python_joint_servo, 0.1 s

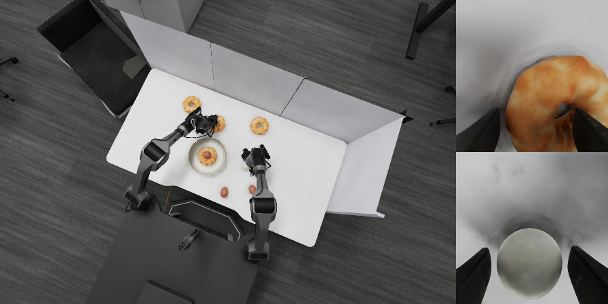R joints 24 127 -92 8 63 58, 373 -119 31, -11 9 -99, -63 -78 0, 60. L joints -18 129 -96 -8 41 -66, 490 151 32, 28 -18 -94, 79 -52 33, 56. Camera 143 -98 1387, 18 8 -98, 40 -92 0
right.servo_j([0.420, 2.210, -1.610, 0.133, 1.093, 1.016])
right.gripper.move(0.060)
left.servo_j([-0.306, 2.257, -1.672, -0.135, 0.713, -1.158])
left.gripper.move(0.056)

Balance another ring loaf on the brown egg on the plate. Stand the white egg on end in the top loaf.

right.servo_j([0.419, 2.209, -1.597, 0.134, 1.079, 1.022])
right.gripper.move(0.050)
left.servo_j([-0.314, 2.268, -1.665, -0.135, 0.683, -1.156])
left.gripper.move(0.047)
